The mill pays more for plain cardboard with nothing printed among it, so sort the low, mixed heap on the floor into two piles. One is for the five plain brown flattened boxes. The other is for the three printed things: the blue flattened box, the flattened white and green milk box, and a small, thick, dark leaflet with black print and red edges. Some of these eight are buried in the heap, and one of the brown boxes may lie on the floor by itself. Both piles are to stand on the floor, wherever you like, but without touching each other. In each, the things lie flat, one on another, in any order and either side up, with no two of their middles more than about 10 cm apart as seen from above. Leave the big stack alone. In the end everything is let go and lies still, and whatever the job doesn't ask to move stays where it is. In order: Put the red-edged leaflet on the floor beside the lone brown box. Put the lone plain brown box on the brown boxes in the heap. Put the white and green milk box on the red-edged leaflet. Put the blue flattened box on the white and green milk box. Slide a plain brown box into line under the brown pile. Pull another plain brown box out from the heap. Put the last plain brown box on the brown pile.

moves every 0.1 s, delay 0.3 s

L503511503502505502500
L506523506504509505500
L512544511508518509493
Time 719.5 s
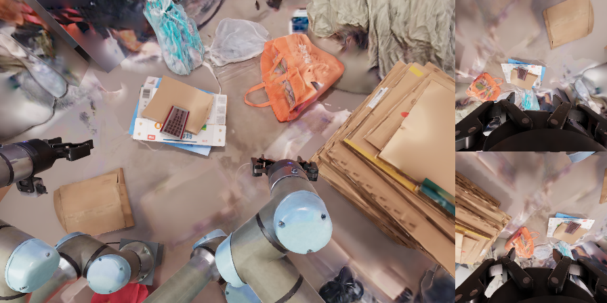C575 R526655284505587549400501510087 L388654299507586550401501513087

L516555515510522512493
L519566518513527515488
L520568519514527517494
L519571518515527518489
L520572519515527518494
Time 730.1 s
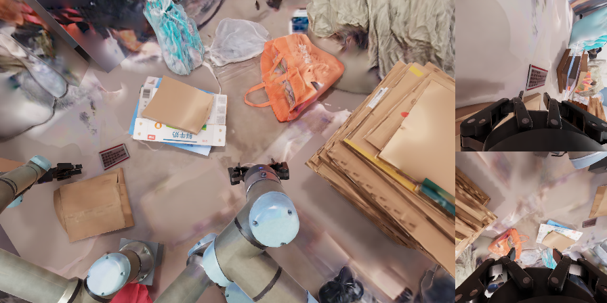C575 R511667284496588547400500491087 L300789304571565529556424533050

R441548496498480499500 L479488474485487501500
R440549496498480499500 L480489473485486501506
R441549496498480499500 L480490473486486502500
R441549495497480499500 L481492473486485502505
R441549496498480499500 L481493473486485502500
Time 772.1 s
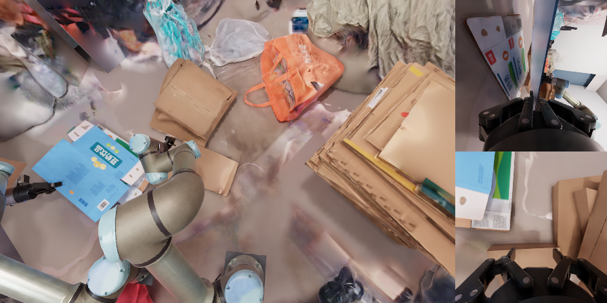C575 R416790321508599512545486588087 L290776285595516528513402513006

R558506475499497505500 L507531503499501515507
R559507474498497504500 L499524498498501519515
R559507475498498504500 L498521499498501520505
R559507475498498504500 L499518498499501517513
R559506475499498505500 L499514499499501513506
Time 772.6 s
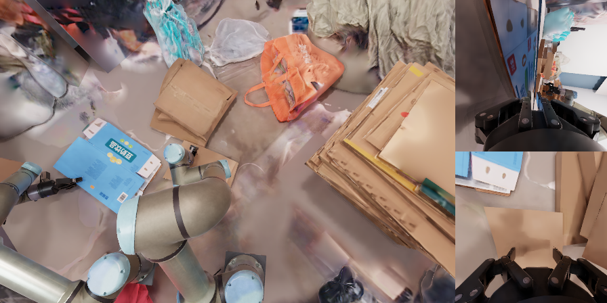C575 R443793309501599510542490590087 L300794291592526530523404513014

R559506475499497505500 L488508495500501507505
R559506475499497504500 L477503492499500503500
R559508475499497504500 L460499487
R558509475499497504500 L453500483
R552513479498498504500 L461482486497498502500
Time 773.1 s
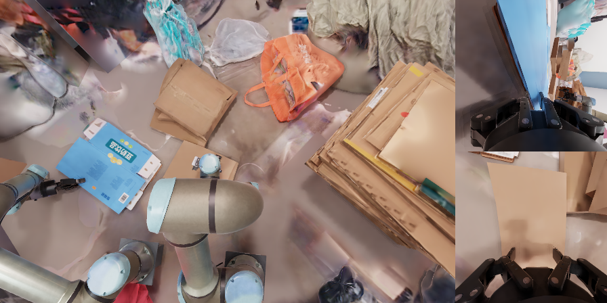C575 R470795298494600508539495592087 L298800290585545528543411514026

R545515481498498503500 L475465490495497504500
R533514486 L491459496494496504500
R524511489 L494466498496497504500
R511507495 L499483499497498502500
R504504497 L500493499
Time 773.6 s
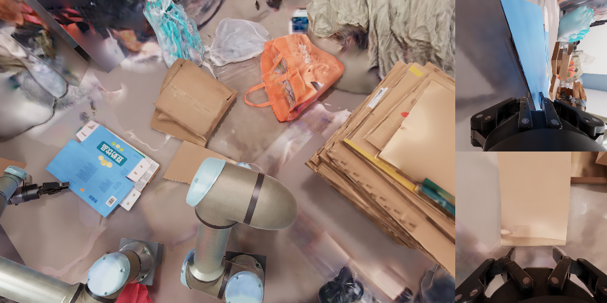C575 R492799289489599506536499593087 L283794285583548528544412518026

R499501499
hold
hold
hold
L505508502501501501500
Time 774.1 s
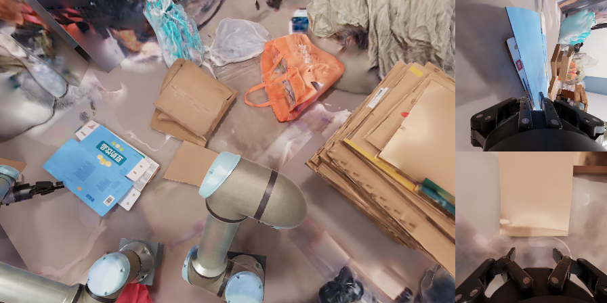C575 R498802287488599505535499594087 L281786285581552528547415523026

L511516505
L516523507502502502500
L517525507
L517525506502502502505
L517525506502501502505
L515521505501501504508
L513518505499500506500
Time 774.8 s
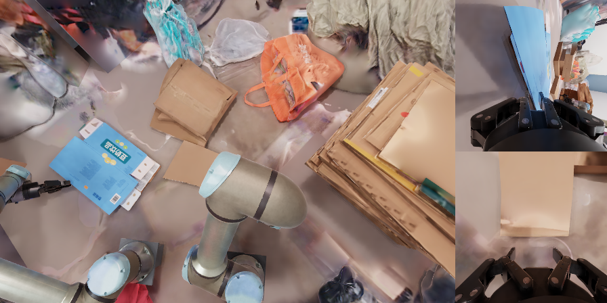C575 R498802286488599505535499594087 L286793287580553528550415520026

L509512503497500509506
L506506503496500511500
L504504502496500512506
L504504502496500512500
L504505502496500511507
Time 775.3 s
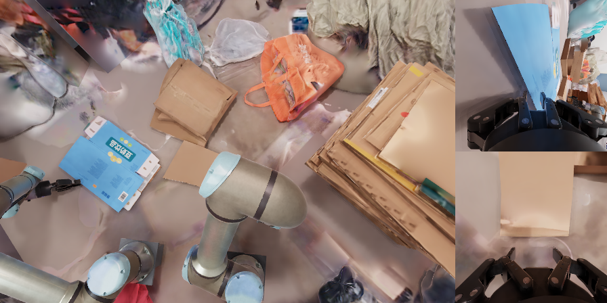C575 R498802286488599505535499594087 L292802289575561526557421520035

L504504502496500511500
L494503498497500508500
L484501494498500505500
L473500489499500503500
L472501487499500503500
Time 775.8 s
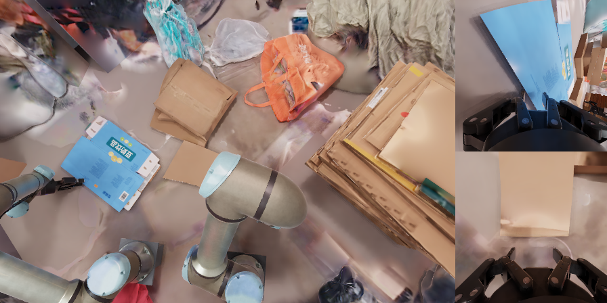C575 R498802286488599505535499594087 L294804290563574522570433525044

L475492488499500504500
L480482491498500504500
L488475495499500504506
L493476497499499503506
L498485499500499502505
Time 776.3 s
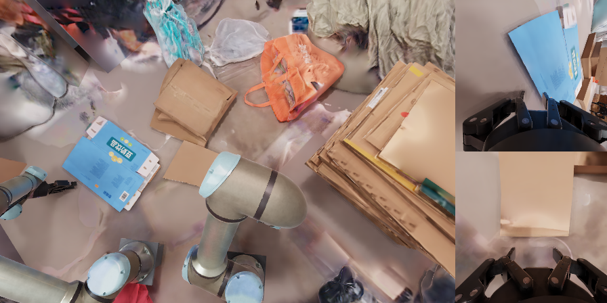C575 R498802286488599505535499594087 L284802285558579520574438526044

L499493499
hold
hold
hold
L510497503498499501500
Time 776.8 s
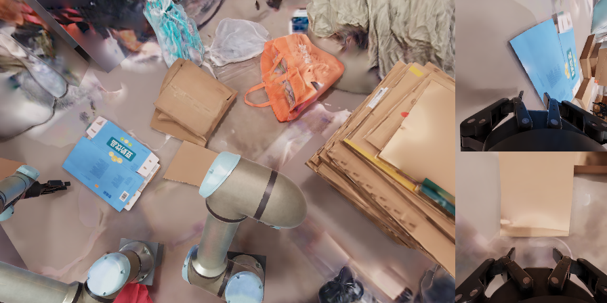C575 R498802286488599505535499594087 L282795284555581520576441527050

L522495506497497501500
L544491513494494503505
L555488516492492503505
L568486520490490505509
L570487521490489505505
L574492521489489505509
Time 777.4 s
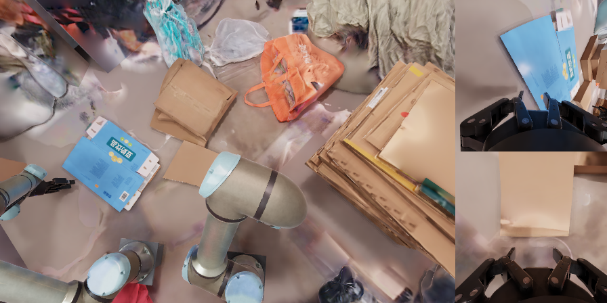C575 R498802286488599505535499594087 L291793287553583519576444534052

L573495522489489505505
L574500521488489505510
L574501521489488505505
L574503521489488505510
L574503521489488505505
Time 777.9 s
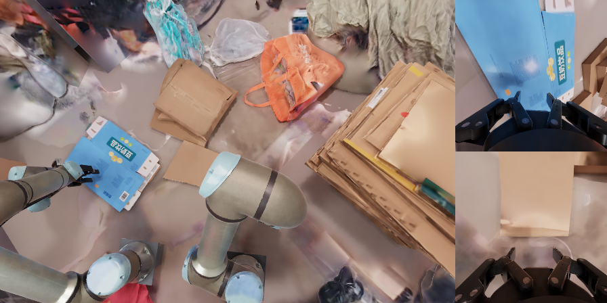C575 R498802286488599505535499594087 L323789296543589512572458555064

L574503521488488505509
L574503521488488505505
L574503521489488506509
L574504521489489506505
L574508520490489505507
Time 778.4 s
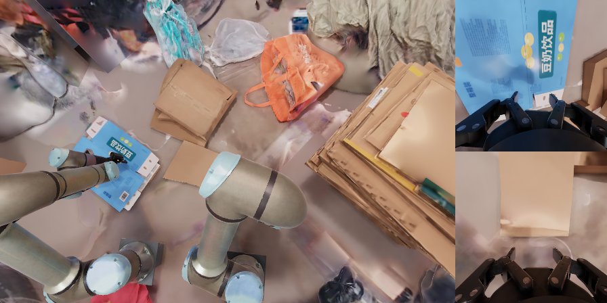C575 R498802286488599505535499594087 L357790305534594503563475574076

L574511521490490504500
L569516518491491503500
L563516518492493503500
L548515512495495503500
L536511509496496502500
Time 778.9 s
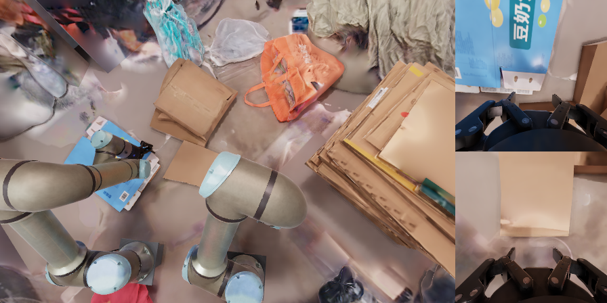C575 R498802286488599505535499594087 L390793315527596493550492586085

L517506503
L508503502
hold
hold
hold
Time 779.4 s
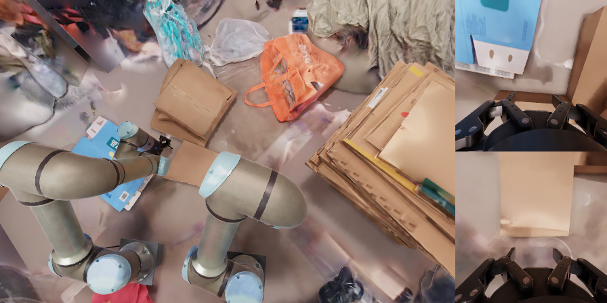C575 R498802286488599505535499594087 L407798320525596488544500590085

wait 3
R498508501500499501500 L502509499
R496516503 L504518499
R495523505 L506526498
R494523506500499500500 L506527499
R494516504 L506521498
R494510503 L506514499
R495503502 L506506498
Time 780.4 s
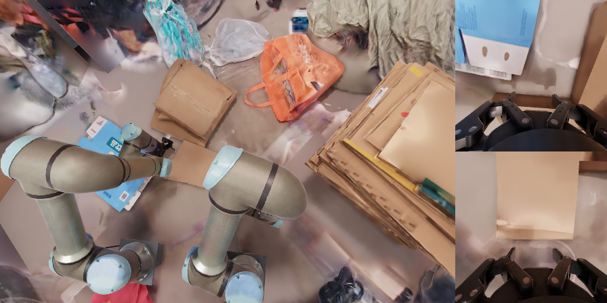C575 R497808287487599505534500594087 L409804319525596488544500590085

R495503503 L506504498
R495501503 L506502498
R494501503 L506502497
R496500502 L504501498
L502500499
